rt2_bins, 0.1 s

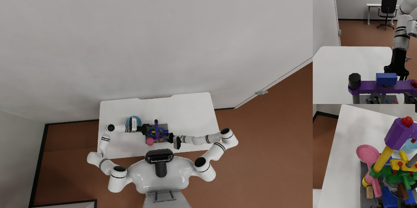R 233 -86 124, 22 64 -74, 96 -1 28, 30. L 293 52 249, -2 -85 -53, -100 1 3, 52. Camera 74 11 1396, 36 -2 -93, -10 -100 -1

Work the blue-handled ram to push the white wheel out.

0 126 130 128 123 122 131 123 129 127 131 126 128 127 24
